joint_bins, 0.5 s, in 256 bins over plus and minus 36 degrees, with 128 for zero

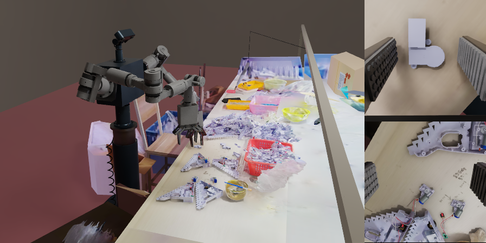R joints -12 62 28 -89 85 94 -59, 421 -186 160, -1 0 -100, 76 65 -1, 78. L joints 41 92 -43 -102 -39 100 -35, 380 110 21, 18 -20 -96, -74 -67 0, 55. Camera 932 -1679 848, -32 88 -34, 94 34 0

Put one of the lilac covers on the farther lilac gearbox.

128 128 128 128 128 128 128 255 129 128 128 129 128 126 130 163
